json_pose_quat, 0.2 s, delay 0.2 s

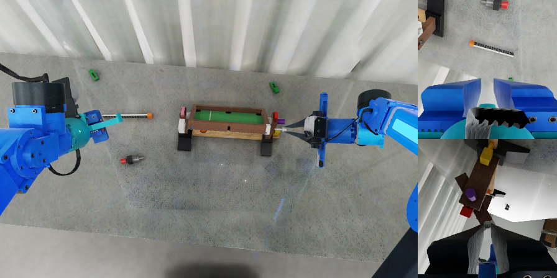R 418 -190 150, 21 85 -47, -93 3 -36, 10. L 369 248 234, 54 0 -84, -26 95 -16, 16. Camera 138 -2 750, 38 2 -92, 4 -100 0
{"right": {"position": [0.418, -0.190, 0.150], "rotation": [0.461, -0.659, 0.551, 0.225], "gripper": 0.010}, "left": {"position": [0.369, 0.248, 0.234], "rotation": [0.279, -0.150, 0.948, -0.042], "gripper": 0.016}}

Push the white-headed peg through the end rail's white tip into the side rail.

{"right": {"position": [0.418, -0.185, 0.151], "rotation": [0.463, -0.657, 0.551, 0.225], "gripper": 0.000}}
